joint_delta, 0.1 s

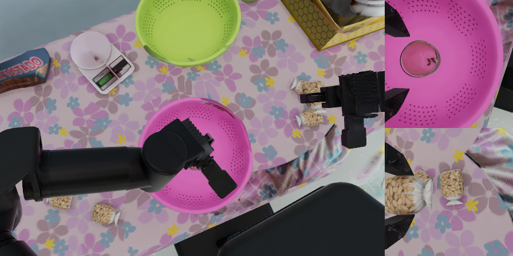R joints 56 -83 -23 -126 62 -23 50, 283 -380 129, 27 -8 -96, 25 97 -1, 65. L joints 91 152 58 -128 -12 31 -64, 259 32 142, 0 0 -100, -29 96 0, 84. Camera 196 57 951, 17 -7 -98, -38 -92 0

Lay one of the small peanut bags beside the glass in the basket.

R498533444502543392467486 L502476517461514562493488
